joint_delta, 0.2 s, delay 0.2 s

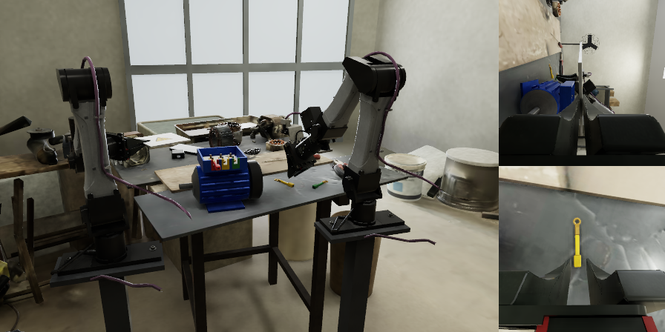R joints 6 83 30 12 -12 -11, 339 -250 50, 72 27 -64, 37 -93 1, 23. L joints 13 98 30 66 64 -90, 352 221 188, 64 -77 -1, 2 1 100, 4. Camera -779 217 484, 91 -26 -32, -27 -96 0

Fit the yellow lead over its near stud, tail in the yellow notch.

R503506497505497498501 L500500500500500500496
